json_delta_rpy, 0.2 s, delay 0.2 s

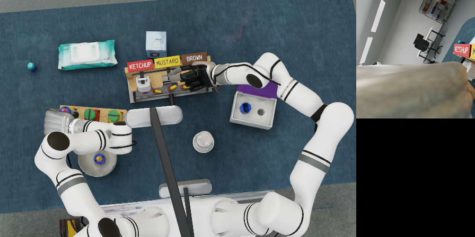R 429 5 297, 16 98 11, 44 3 -90, 41, tips -19 93 123, -34 132 145, -32 81 87, -42 81 67, -56 83 54. L 398 365 120, 55 -12 -83, 20 98 -1, 35, tips -3 93 121, 13 128 146, 18 80 84, 35 78 77, 50 82 63. Camera 63 27 1569, 18 -2 -98, -11 -99 0

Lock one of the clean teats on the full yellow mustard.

{"right": {"grip": 0.45}, "left": {"position": {"x": -0.4, "y": -0.1, "z": -0.4}, "rotation": {"roll": 0.2, "pitch": 0.3, "yaw": -8.2}, "grip": 0.00}}
